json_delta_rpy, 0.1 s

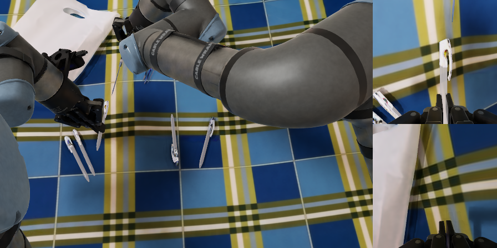R 729 89 39, 11 49 -87, -20 -84 -50, 6. L 495 152 38, -9 -44 -89, -13 -88 45, 7. Camera 2 -2 844, 51 -5 -86, -9 -100 1

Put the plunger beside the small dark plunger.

{"right": {"position": {"x": 1.3, "y": -5.4, "z": -0.4}, "rotation": {"roll": 0.0, "pitch": 0.0, "yaw": -0.6}, "grip": 0.00}, "left": {"position": {"x": -3.2, "y": 0.7, "z": -1.8}, "rotation": {"roll": 2.6, "pitch": 0.1, "yaw": 3.3}, "grip": 0.00}}
